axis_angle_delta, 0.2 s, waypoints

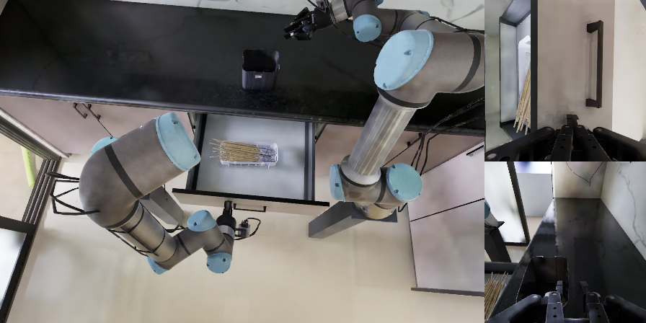R 554 -84 214, -4 82 -57, 100 5 0, 26. L -44 81 -87, 75 -1 -66, -66 1 -75, 0. Camera -304 28 1054, 36 1 -93, 9 -100 2

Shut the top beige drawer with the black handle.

right position: 0.0 0.0 0.0; gripper: 2.6
left position: 1.4 0.0 -0.3; rotation: -0.02 -1.00 -0.01 0.8
